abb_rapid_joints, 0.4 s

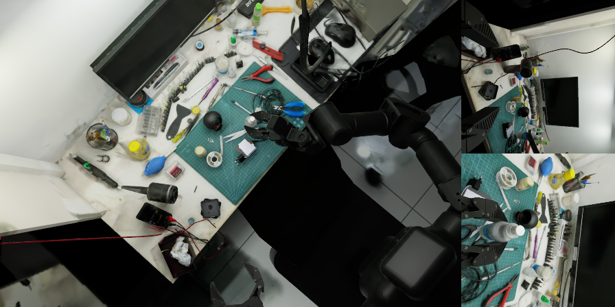R joints -51 -31 45 -99 -90 50 -54, 618 -76 113, 72 18 -67, 25 -97 0, 38. L joints 31 13 53 -155 35 51 -34, 375 342 211, 93 -25 -27, -27 -96 -3, 108. Camera 513 160 1434, 7 -8 -99, -75 -66 0
T_ROB_R: MoveAbsJ [-51.2,-31.4,45.4,-99.4,-90.0,49.9,-54.1], vmax, fine, tool0;
T_ROB_R: g_MoveTo 38.2;
T_ROB_L: MoveAbsJ [31.1,13.0,53.3,-155.4,35.3,51.3,-33.5], vmax, fine, tool0;
T_ROB_L: g_MoveTo 107.8;

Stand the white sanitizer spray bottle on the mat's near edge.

T_ROB_R: MoveAbsJ [-41.7,-36.6,40.3,-114.1,-94.2,49.8,-61.5], vmax, fine, tool0;
T_ROB_R: g_MoveTo 0.0;
